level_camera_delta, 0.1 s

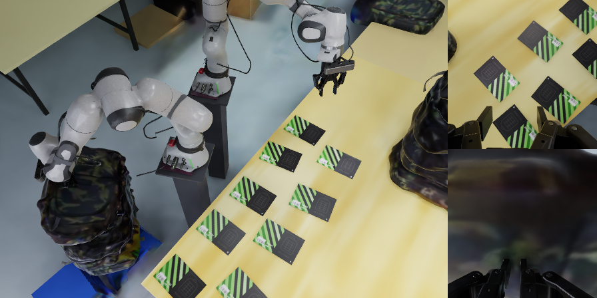R -748 1339 775, 0 100 0, -14 0 99, 16. L 414 1070 1055, 6 95 -30, -98 0 -20, 59. Camera 1517, -3 81 58, 100 4 0

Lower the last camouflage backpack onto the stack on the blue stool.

R494505508501499500484 L500500500500500500501
